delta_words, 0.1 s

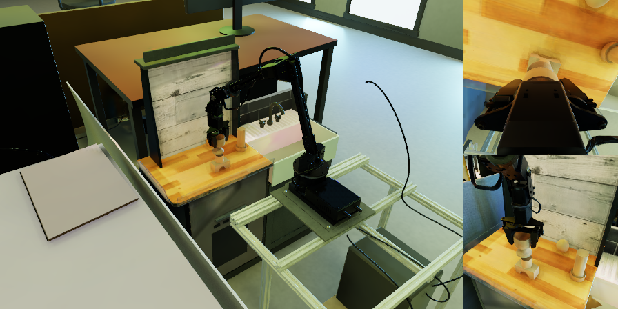R -44 650 1037, -1 100 1, 65 0 76, 49. Camera 766, 0 56 83, 100 0 0

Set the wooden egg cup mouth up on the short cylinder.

R right 4 down 8 away 4 tipnear 1 close 44
